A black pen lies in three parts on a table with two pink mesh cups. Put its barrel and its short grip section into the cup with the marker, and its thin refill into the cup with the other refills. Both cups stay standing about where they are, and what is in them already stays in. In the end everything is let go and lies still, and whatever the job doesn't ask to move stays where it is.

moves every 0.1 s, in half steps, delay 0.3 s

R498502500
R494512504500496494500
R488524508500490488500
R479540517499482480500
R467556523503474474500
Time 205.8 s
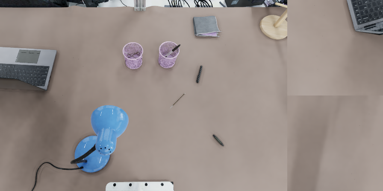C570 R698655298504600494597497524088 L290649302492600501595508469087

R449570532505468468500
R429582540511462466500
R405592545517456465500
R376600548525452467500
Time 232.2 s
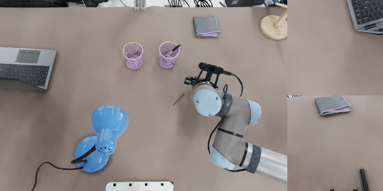C570 R561696341520577561595499470033 L290649302492600501595508469087

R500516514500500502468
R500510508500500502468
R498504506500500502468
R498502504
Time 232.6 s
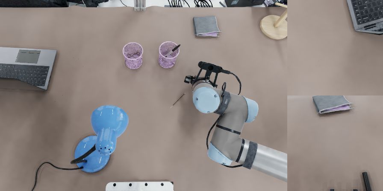C570 R562699344520577561595499470033 L290649302492600501595508469087

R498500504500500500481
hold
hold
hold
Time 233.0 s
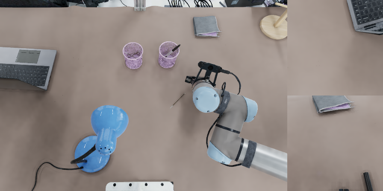C570 R562700344520577561595500470003 L290649302492600501595508469087

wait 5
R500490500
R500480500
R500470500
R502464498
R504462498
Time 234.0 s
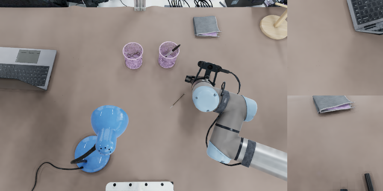C570 R562700345520577561595500470000 L290649302492600501595508469087

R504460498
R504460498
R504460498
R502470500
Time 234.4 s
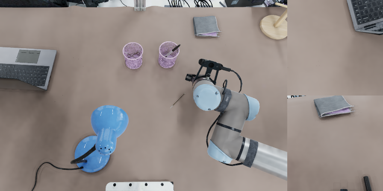C570 R561697345520577561595500470000 L290649302492600501595508469087

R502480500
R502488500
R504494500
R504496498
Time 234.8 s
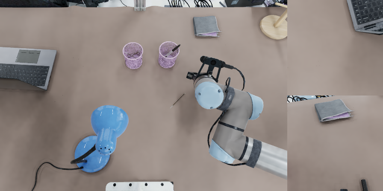C570 R562692345520577561595500470000 L290649302492600501595508469087

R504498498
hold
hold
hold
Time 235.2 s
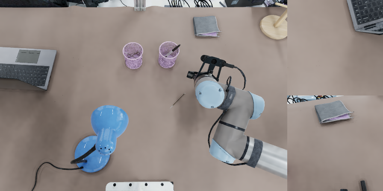C570 R562690345520577561595500470000 L290649302492600501595508469087

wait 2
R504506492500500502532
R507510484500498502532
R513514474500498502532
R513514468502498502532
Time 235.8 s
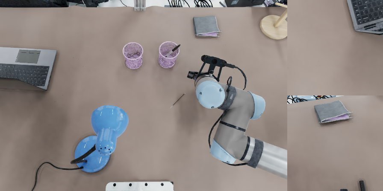C570 R562690345520577561595499470000 L290649302492600501595508469087

R515514465502498500518
R517516463
R517516463
R517516463
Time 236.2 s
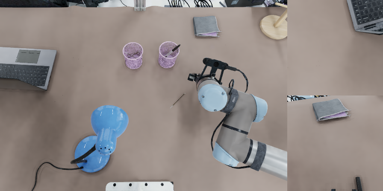C570 R564692342520577561595500470031 L290649302492600501595508469087

R517516461
R517516461500498502500
R517518465
R517520467
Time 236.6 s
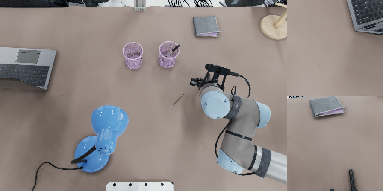C570 R566694338520576561595499470033 L290649302492600501595508469087

R515524481
R512528494
R508524502
R504524506
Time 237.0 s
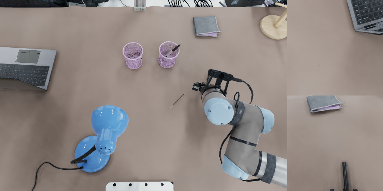C570 R569696334519577561596499471033 L290649302492600501595508469087

R502520506
R500514504500498500468
R498510504500498500468
R496506502500498500468
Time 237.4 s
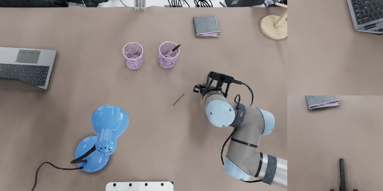C570 R570699333519577561596500471033 L290649302492600501595508469087

R496502502
R496500502500500502482
R496500500500500502488
R496500500500500502488
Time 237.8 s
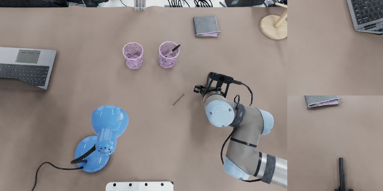C570 R571700334519577561596499471015 L290649302492600501595508469087

R498500500500500502488
hold
hold
hold
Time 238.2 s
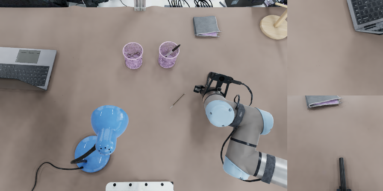C570 R570700334518577561596500472012 L290649302492600501595508469087

hold
R502490500
R502480500
R502470500
R502464500
R502460500
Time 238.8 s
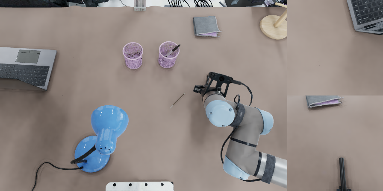C570 R570700334518577561596501471012 L290649302492600501595508469087

R502460500
R502458500
R502458500
R502468500
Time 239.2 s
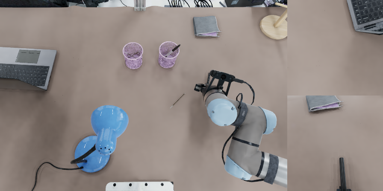C570 R570696334518577562596501471012 L290649302492600501595508469087

R502478500
R502488500
R502494500
hold
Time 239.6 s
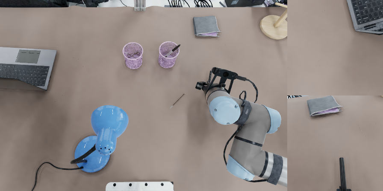C570 R570692334518577562596501471012 L290649302492600501595508469087

hold
hold
hold
hold
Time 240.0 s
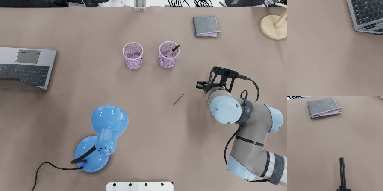C570 R570690334518577561596501471012 L290649302492600501595508469087

R498502500
R492506506496506506490
R484510513492512512490
R471512523487522520490
R459512531481530531490
R445510542473540539490
R434502550468546545490
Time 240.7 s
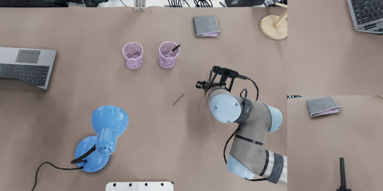C570 R570691334518578560595502470012 L290649302492600501595508469087

R420490557464554551490
R408474563460558553490
R398454569456562558490
R390430574454564558490
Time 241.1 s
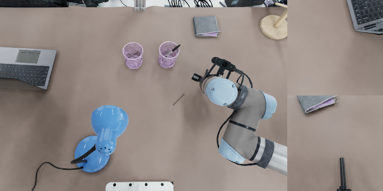C570 R564693339514586549589512455012 L290649302492600501595508469087

R385406576452566558490
R383384576450566558490
R385362576450564556490
R388346572450560554490
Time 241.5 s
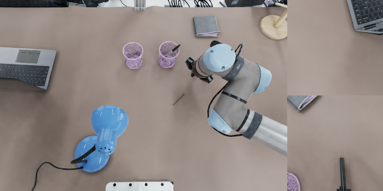C570 R552689347503595531570520432012 L290649302492600501595508469087

R396336568452554550490
R406332561453550544490
R418336553457542539490
R429348544463536533490
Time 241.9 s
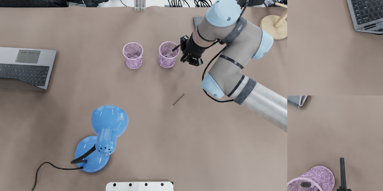C570 R539674356485598512544517412012 L290649302492600501595508469087

R445372534469528525490
R461402525479520519490
R475436517486512512490
R484460511492508506490
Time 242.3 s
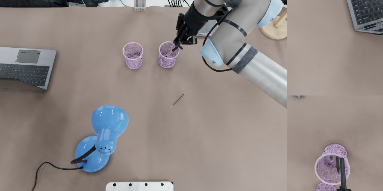C570 R529655362470595498525506403012 L290649302492600501595508469087

R490478506496504504490
R494486502
R496492502
R498494502
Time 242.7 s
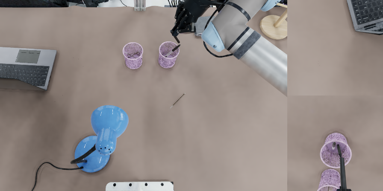C570 R525646364464593494518500402012 L290649302492600501595508469087

R498496502
hold
hold
hold
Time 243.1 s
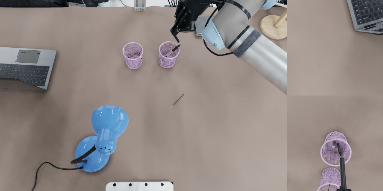C570 R525645365463593493517500402012 L290649302492600501595508469087

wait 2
R500512498
R500524498
R500534498
R500544498
R500550496
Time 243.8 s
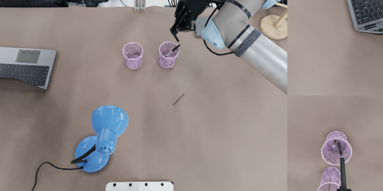C570 R524645365463593493518500402012 L290649302492600501595508469087

R502552496
R502552496
R502554496
R502554496
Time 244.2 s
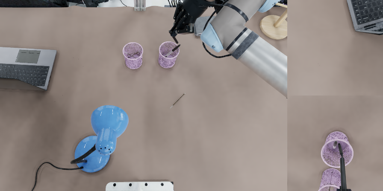C570 R524648365463593494518500402012 L290649302492600501595508469087

R502554498
R502554496
R502554496
R502554496
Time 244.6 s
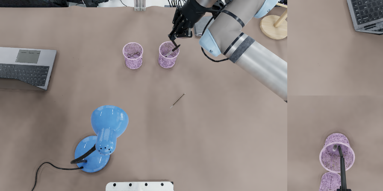C570 R524654365463593494518500402012 L290649302492600501595508469087

R502554496
R502554496
R502554496
R502552496
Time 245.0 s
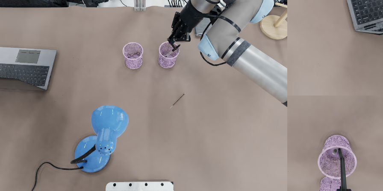C570 R524660365463593494518500402012 L290649302492600501595508469087

R502552496
R502542498
R502538498
R500536498
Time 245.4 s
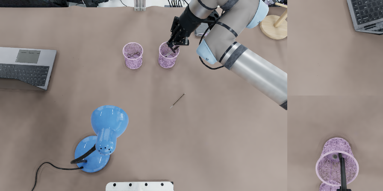C570 R524666365463593494518500402012 L290649302492600501595508469087

R498532496
R498532496
R498530496
R498530496
